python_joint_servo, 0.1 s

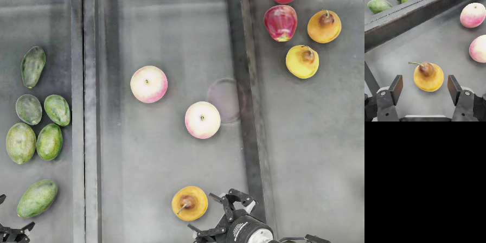R joints 0 -2 37 84 6 -24 -3, 261 23 125, 44 59 -68, 82 -57 3, 70. L joints -8 51 -25 -58 -53 -21 28, 260 398 109, 49 -42 -76, 65 76 0, 80. Camera 110 63 1274, 28 0 -96, 1 -100 0
right.servo_j([0.004, -0.029, 0.643, 1.470, 0.099, -0.425, -0.058])
right.gripper.move(0.070)
left.servo_j([-0.146, 0.897, -0.430, -1.011, -0.932, -0.361, 0.495])
left.gripper.move(0.080)

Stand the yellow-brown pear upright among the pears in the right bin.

right.servo_j([0.017, -0.009, 0.651, 1.426, 0.123, -0.404, -0.061])
left.servo_j([-0.156, 0.900, -0.425, -1.011, -0.931, -0.360, 0.496])
